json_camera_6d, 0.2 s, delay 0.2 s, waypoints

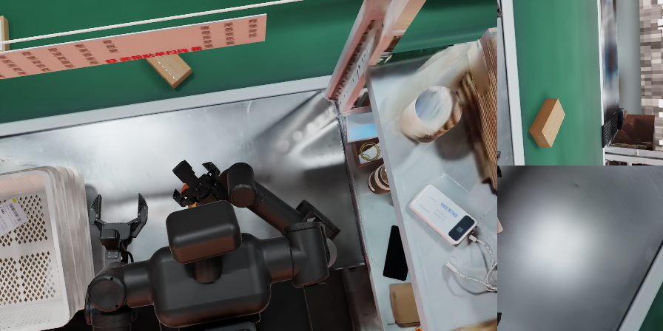R -176 33 1892, -36 -26 90, 72 -68 10, 108. L -361 67 1742, -3 -91 41, 100 -3 1, 108. Camera 1992, 0 -17 -99
{"right": {"position": [-0.176, 0.033, 1.892], "rotation": [-0.588, -0.683, -0.433, 0.723, -0.684, 0.097], "gripper": 0.108}, "left": {"position": [-0.361, 0.067, 1.742], "rotation": [-0.001, -0.411, -0.912, 0.999, -0.030, 0.012], "gripper": 0.108}}

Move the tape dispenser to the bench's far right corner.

{"right": {"position": [-0.170, 0.105, 1.872], "rotation": [-0.591, -0.700, -0.401, 0.728, -0.677, 0.108], "gripper": 0.108}, "left": {"position": [-0.361, 0.067, 1.742], "rotation": [-0.001, -0.411, -0.912, 0.999, -0.030, 0.012], "gripper": 0.108}}
